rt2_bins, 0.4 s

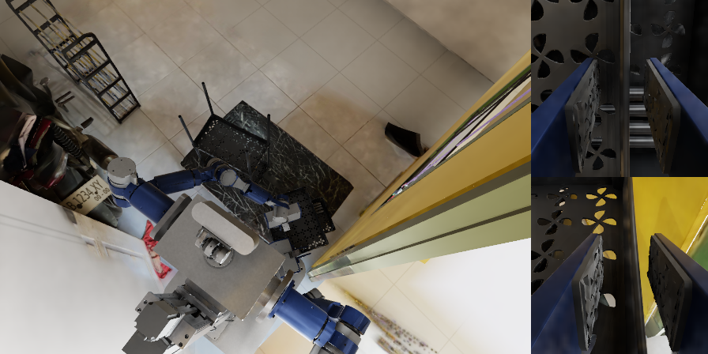R 237 -191 57, 67 -48 -56, -58 -81 0, 24. L 270 -42 60, -11 -14 -98, -81 59 1, 24. Camera -4 -144 1664, 25 18 -95, 58 -81 0

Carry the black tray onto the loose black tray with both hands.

0 130 127 139 128 128 128 154 128 128 138 128 128 128 153
